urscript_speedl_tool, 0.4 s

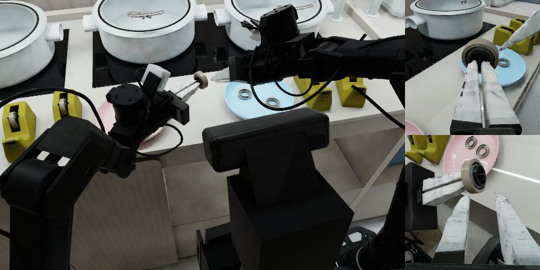R 36 463 549, -76 53 37, 65 56 52, 28. L -20 484 549, 65 0 76, 76 0 -65, 4. Camera 658, 0 77 64, 100 0 0

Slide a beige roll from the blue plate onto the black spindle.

speedl(in_tool([-0.005, -0.021, -0.007, -0.44, 0.04, -0.50]), a=5) # right
rq_move(186) # right
speedl(in_tool([0.000, 0.000, 0.000, 0.00, 0.00, 0.00]), a=5) # left
rq_move(255) # left
